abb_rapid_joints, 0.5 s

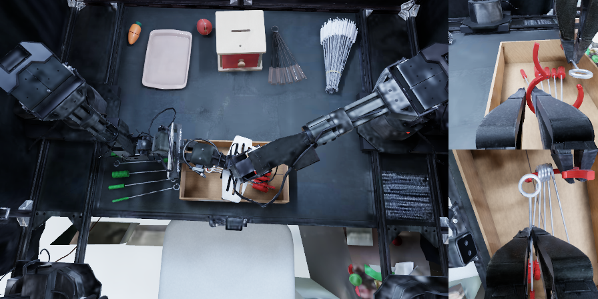R joints 26 26 -12 -12 61 41, -195 26 115, 6 29 -95, 98 -20 0, 0. L joints -38 24 57 -40 -78 6, -139 75 95, 0 -100 -10, -100 0 1, 5. Camera -312 20 831, 25 2 -97, 4 -100 -1
T_ROB_R: MoveAbsJ [25.7,25.8,-11.9,-12.2,61.3,41.4], vmax, fine, tool0;
T_ROB_R: g_MoveTo 0.0;
T_ROB_L: MoveAbsJ [-37.8,24.3,56.7,-40.0,-78.4,6.1], vmax, fine, tool0;
T_ROB_L: g_MoveTo 4.8;

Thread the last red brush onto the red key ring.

T_ROB_R: MoveAbsJ [25.5,26.0,-12.1,-12.3,60.7,41.9], vmax, fine, tool0;
T_ROB_L: g_MoveTo 0.0;
